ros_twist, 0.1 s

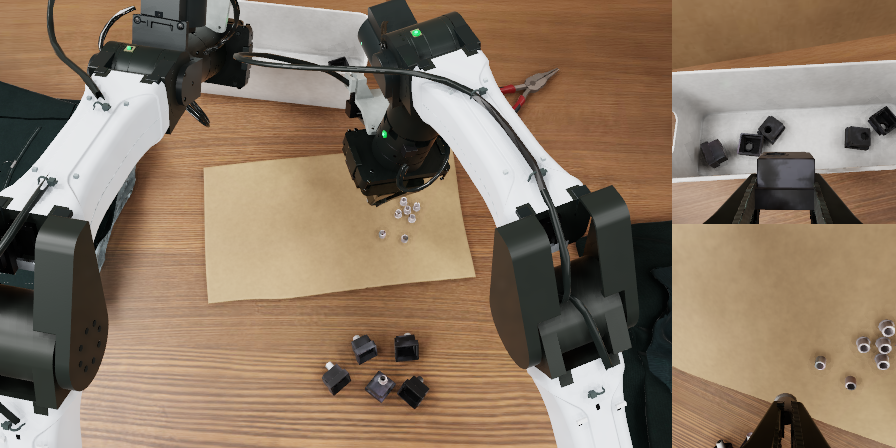R 422 -31 88, -11 25 -96, 30 -92 -27, 7. L 588 144 158, 71 -14 -69, -19 -98 0, 25. Camera 6 -7 910, 42 2 -91, 1 -100 -2

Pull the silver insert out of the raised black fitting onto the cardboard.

right_twist: {linear: {x: 0.003, y: 0.000, z: -0.045}, angular: {x: -0.43, y: -0.09, z: -0.14}}
right_gripper: {position: 0.000}
left_twist: {linear: {x: 0.106, y: 0.037, z: -0.034}, angular: {x: 0.04, y: -0.02, z: -0.02}}
left_gripper: {position: 0.000}
